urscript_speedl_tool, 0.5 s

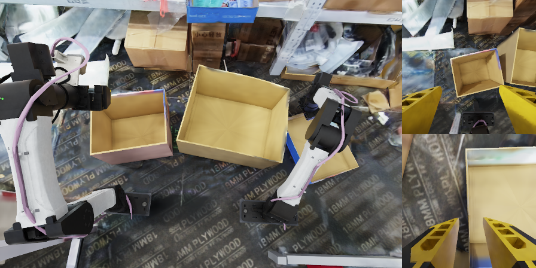R 508 950 414, 31 94 10, 30 0 -95, 39. L -305 566 290, 2 87 49, 100 0 -5, 94. Camera 1042, 2 95 30, 100 -2 0

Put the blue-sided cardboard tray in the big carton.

speedl(in_tool([-0.001, 0.000, 0.004, 0.00, 0.00, 0.00]), a=5) # right
rq_move(147) # right
speedl(in_tool([0.000, 0.000, 0.000, 0.00, 0.00, 0.00]), a=5) # left
rq_move(0) # left
